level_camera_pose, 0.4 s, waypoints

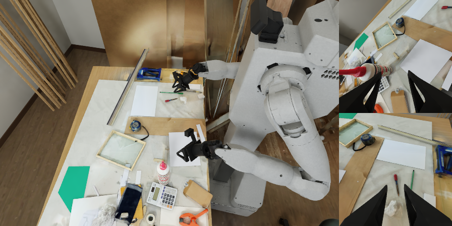R 35 1075 955, -71 69 -13, -18 1 98, 39. L 67 991 475, -64 70 30, 68 34 64, 62. Camera 1195, 0 82 58, 100 0 0
R509769489429569487482501598039 L517748369436570530568534564062

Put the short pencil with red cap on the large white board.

R508777490451585481465501594034 L520747359473584547595516527023
